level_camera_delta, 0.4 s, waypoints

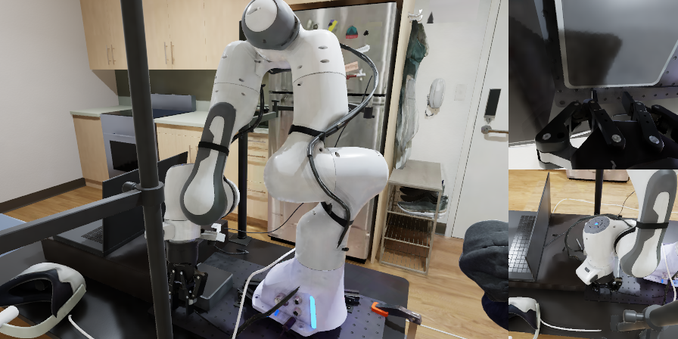R -175 552 640, 0 95 -30, 87 -15 -47, 44. Camera 574, 0 30 95, 100 0 0

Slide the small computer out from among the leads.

R503497505507499503499
